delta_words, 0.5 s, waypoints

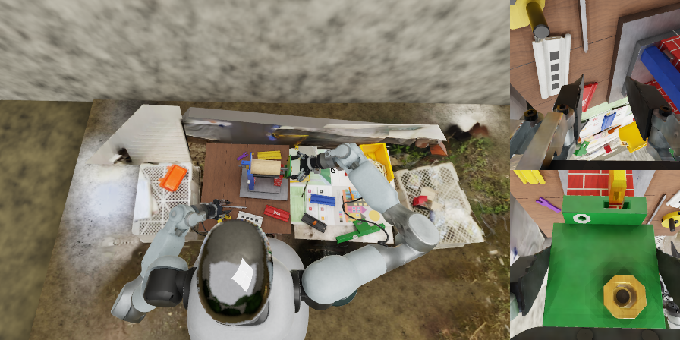R 145 1126 395, -72 69 6, -9 -1 -100, 82. L -120 1225 239, 56 78 28, 8 -39 92, 34. Camera 1337, 0 94 33, 100 0 0

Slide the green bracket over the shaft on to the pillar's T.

R left 7 tipaway 0 close 14 L down 1 tipaway 0 open 1
